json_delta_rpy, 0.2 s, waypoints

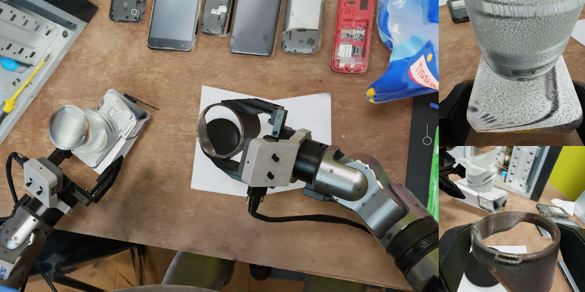R 220 -7 106, 32 94 -10, 93 -28 25, 68. L 203 207 38, 78 -52 -36, -55 -83 0, 67. Camera 162 -197 709, 6 31 -95, 2 -95 -31

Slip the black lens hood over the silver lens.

{"right": {"position": {"x": 2.4, "y": 41.8, "z": 42.8}, "rotation": {"roll": -2.2, "pitch": -8.4, "yaw": 5.5}, "grip": 0.65}, "left": {"position": {"x": 0.2, "y": 0.0, "z": 0.0}, "rotation": {"roll": -0.1, "pitch": -0.1, "yaw": -0.1}, "grip": 0.61}}
